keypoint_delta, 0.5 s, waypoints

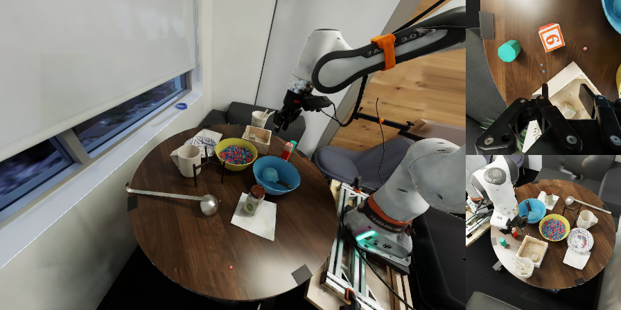R 252 332 591, -5 100 5, -85 -1 -52, 47. Camera 468, 8 65 76, 99 -12 0

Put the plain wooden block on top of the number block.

R437525557510503481478496527
